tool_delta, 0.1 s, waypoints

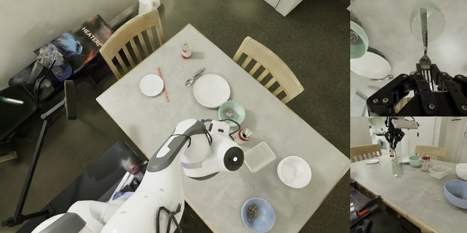R 97 902 170, -18 92 36, -88 1 -47, 23. Camera 1107, -1 96 28, 100 1 0

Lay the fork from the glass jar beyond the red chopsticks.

R467503436500496503477
